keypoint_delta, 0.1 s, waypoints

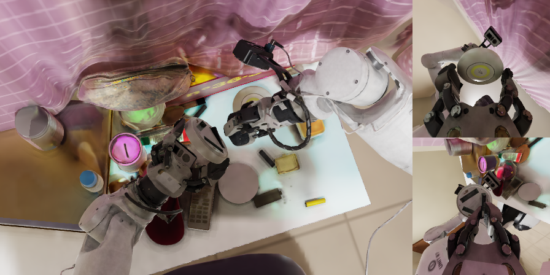R 39 1018 228, -74 66 -16, 65 75 10, 4. L -2 1025 208, 71 -44 55, -71 -41 57, 91. Camera 1288, 0 98 21, 100 0 0

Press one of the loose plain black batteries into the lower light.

R500500500497497500502503501 L500500500526516479474486521
